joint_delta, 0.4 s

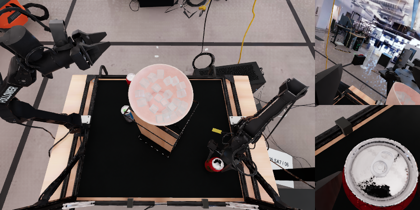R joints 43 50 17 -8 -5 -4, -195 -272 92, -58 49 -65, 65 76 -1, 79. L joints 18 65 98 -28 -7 -22, 116 167 579, 43 -90 10, -85 -36 38, 79. Camera -249 6 924, 41 1 -91, 1 -100 -1

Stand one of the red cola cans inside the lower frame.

R499509499509501501471 L500500500500500500501
